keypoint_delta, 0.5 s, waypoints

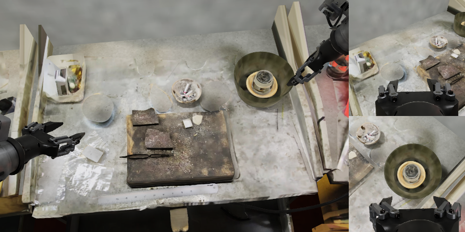R 304 699 509, -24 95 21, 65 0 76, 89. L -268 662 335, 31 71 64, 90 0 -44, 64. Camera 864, -3 87 48, 100 4 0

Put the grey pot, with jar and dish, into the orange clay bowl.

done
